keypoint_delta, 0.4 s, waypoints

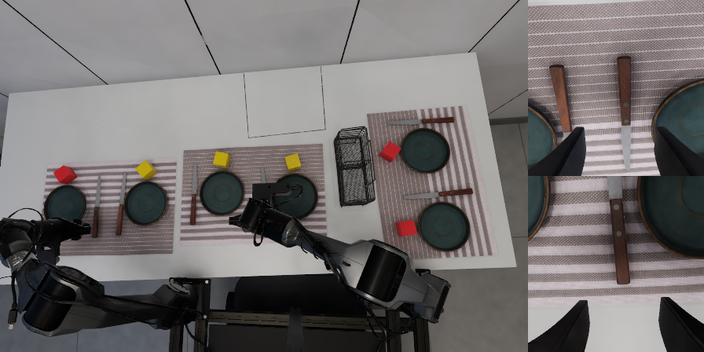R -85 880 43, -3 100 -1, 100 3 -1, 49. L -619 863 28, -3 99 11, -100 -4 3, 49. Camera 979, -9 98 19, 100 9 0

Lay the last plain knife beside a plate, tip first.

R499485500490497503498502504 L500500500496500500505500500
